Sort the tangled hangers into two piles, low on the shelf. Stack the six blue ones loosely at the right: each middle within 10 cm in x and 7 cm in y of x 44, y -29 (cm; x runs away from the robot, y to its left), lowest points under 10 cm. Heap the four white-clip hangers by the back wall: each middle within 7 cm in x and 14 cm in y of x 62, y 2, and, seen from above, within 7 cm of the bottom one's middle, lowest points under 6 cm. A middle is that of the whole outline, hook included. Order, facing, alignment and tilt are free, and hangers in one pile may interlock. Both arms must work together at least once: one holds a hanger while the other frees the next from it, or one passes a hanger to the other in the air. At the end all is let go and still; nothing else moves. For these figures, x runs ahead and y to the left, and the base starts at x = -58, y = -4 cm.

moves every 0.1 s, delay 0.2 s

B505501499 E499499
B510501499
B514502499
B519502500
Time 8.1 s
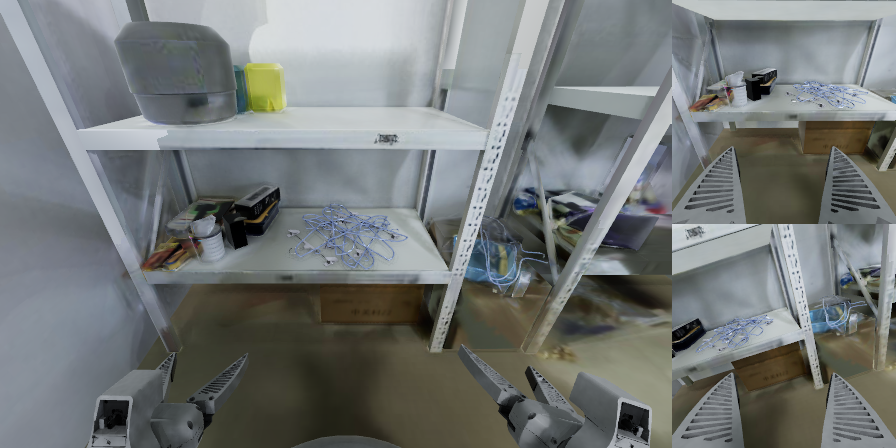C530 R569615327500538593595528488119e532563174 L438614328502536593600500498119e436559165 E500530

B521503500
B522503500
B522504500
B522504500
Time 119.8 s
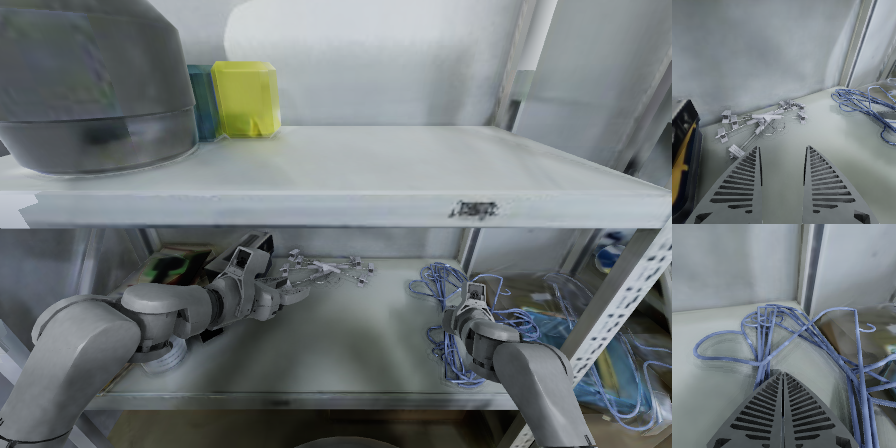C530 R584653389522558579596500474000e560613242 L476617376544551574586500449059e402596246 E500530

R489495501
R502491500
R504474501
R499459502
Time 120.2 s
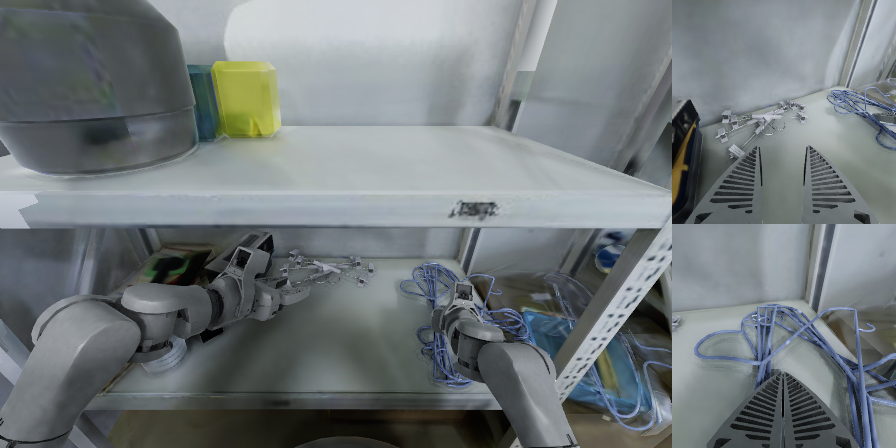C530 R581652389522558578596500474000e557613243 L476617376544551574586500449059e402596246 E500530

R497456502
R496460502
R496475502
R496488502
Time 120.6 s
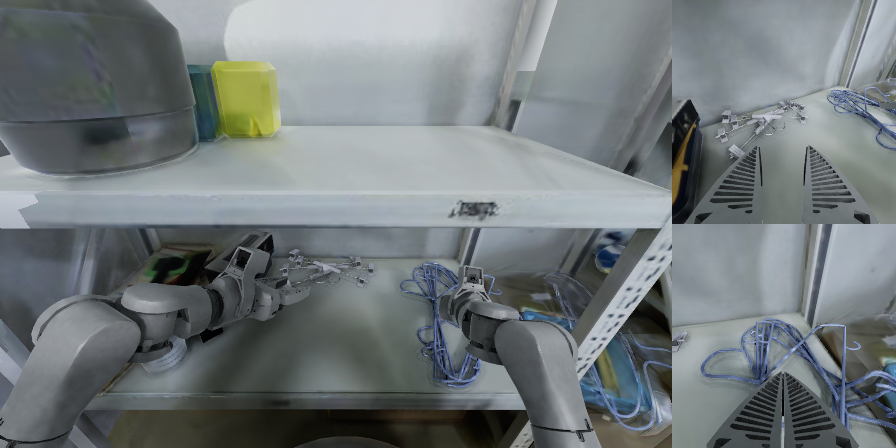C530 R582638389521559578597499474000e556612247 L476617376544551574586500449059e402596246 E500530

R497496501
R497497501
R497497501
R497497501
R497497501
R498498500
hold
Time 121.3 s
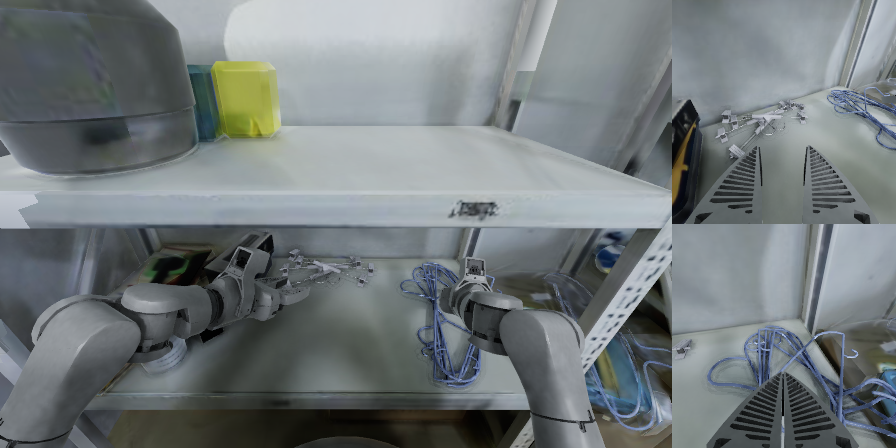C530 R581635389521558579597500474000e555612250 L476617376544551574586500449059e402596246 E500530

hold
hold
R498491498
R498482496
R497477493502498500540
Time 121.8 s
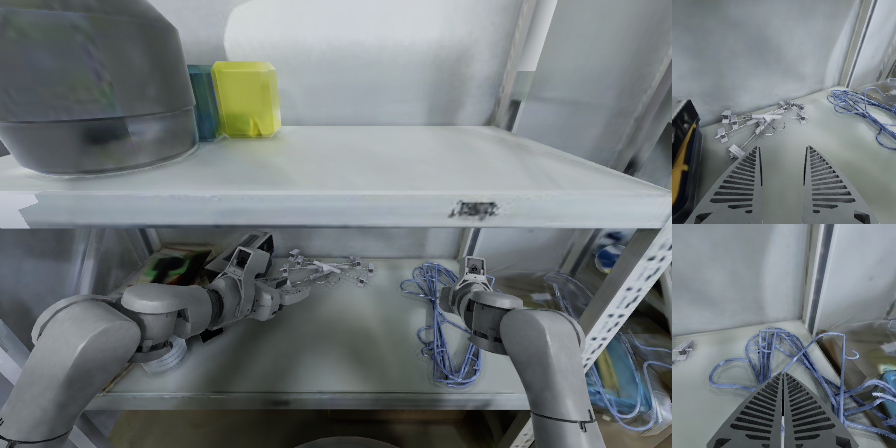C530 R580634389521558579597500475000e555612250 L476617376544551574586500449059e402596246 E500530

R494477490504497500540
R490484483507493499540
R487490477509489498526e546503442
R483491464508484498517e560496429
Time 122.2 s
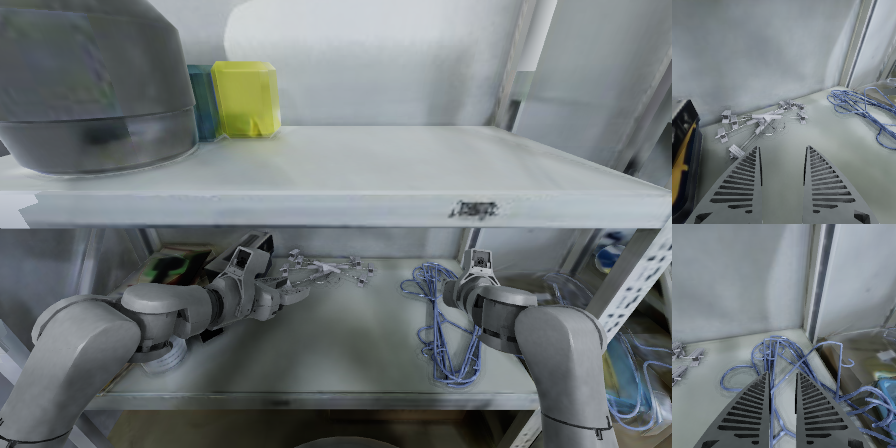C530 R578625385517553583598502479042e559611244 L476617376544551574586500449059e402596246 E500530

R480489455506481498507
R477489454500480498500
R476491456495481499500
R483495469493486498500
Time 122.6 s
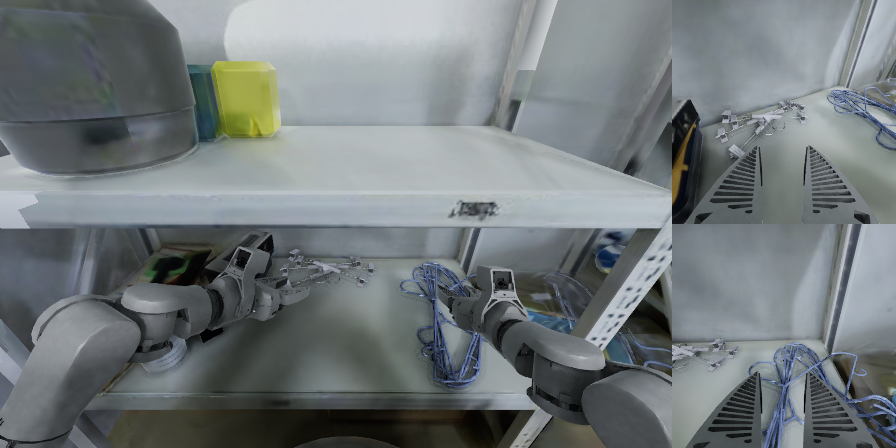C530 R570618371496545589600502504058e576610225 L476617376544551574586500449059e402596246 E500530

R488498479494491498500
R494497492497496499500e515496505
R497497498e513496500
R503499502
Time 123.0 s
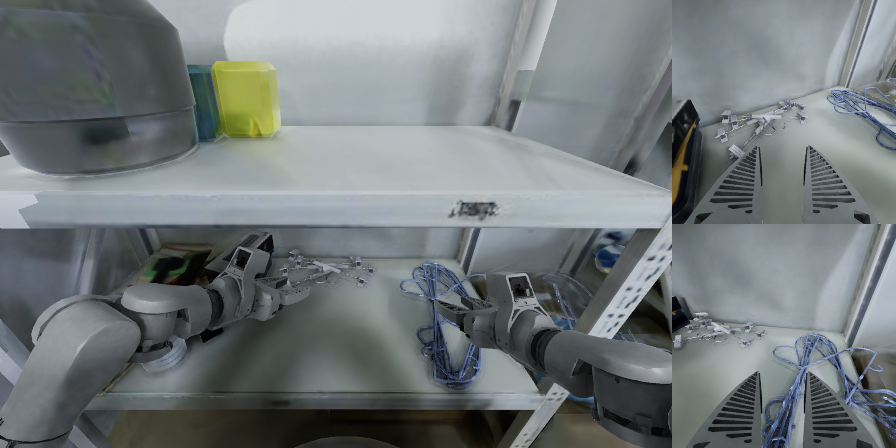C530 R564617361484552584598502518058e583608222 L476617376544551574586500449059e402596246 E500530

R503502501
R502502501
R502502500
R502502500
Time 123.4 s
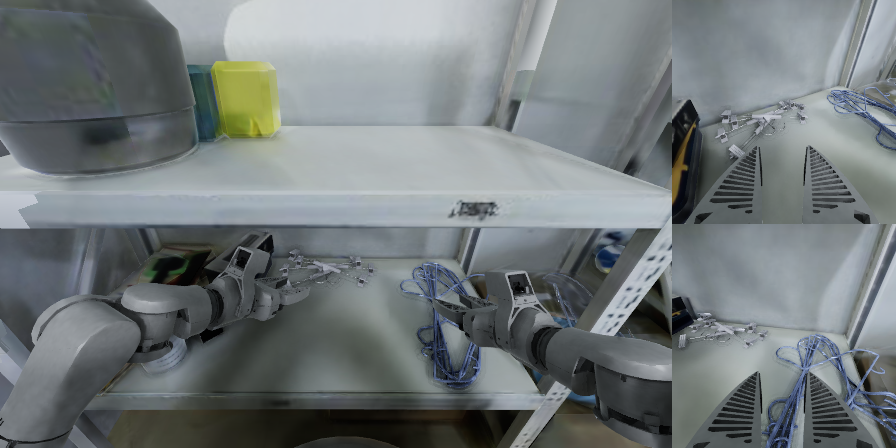C530 R564616362484552584598501518058e586607223 L476617376544551574586500449059e402596246 E500530

R502502500
R501502501
R501502501
R501502500
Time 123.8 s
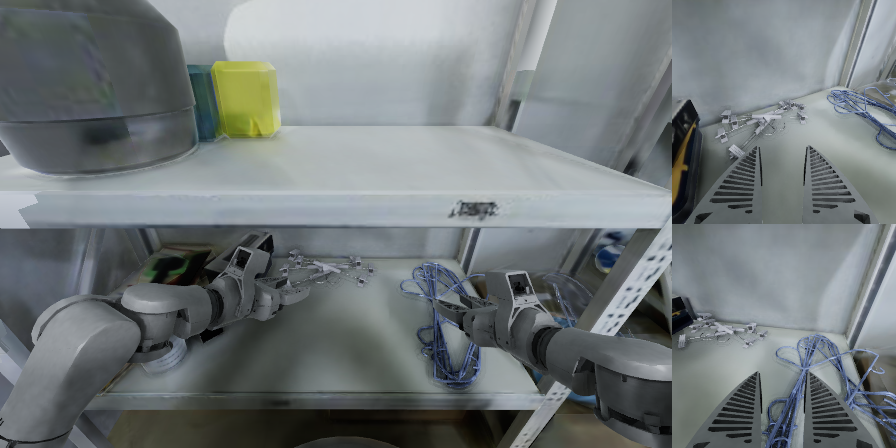C530 R564616361484552584598501518058e586607223 L476617376544551574586500449059e402596246 E500530

hold
hold
hold
hold
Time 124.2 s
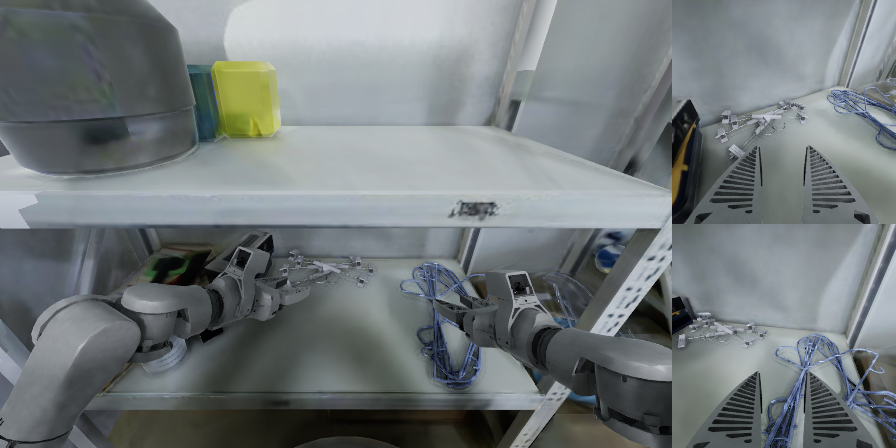C530 R565616361484552584598501518058e586607222 L476617376544551574586500449059e402596246 E500530

hold
hold
hold
hold
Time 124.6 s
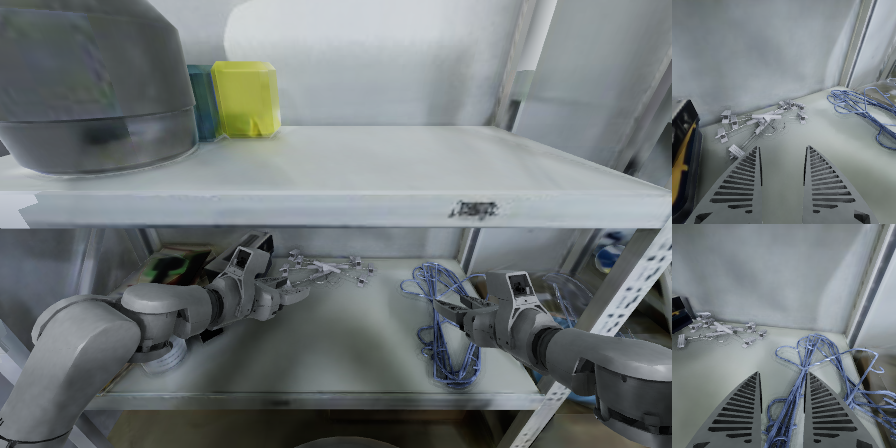C530 R565616362485552584598501518058e586607222 L476617376544551574586500449059e402596246 E500530

done
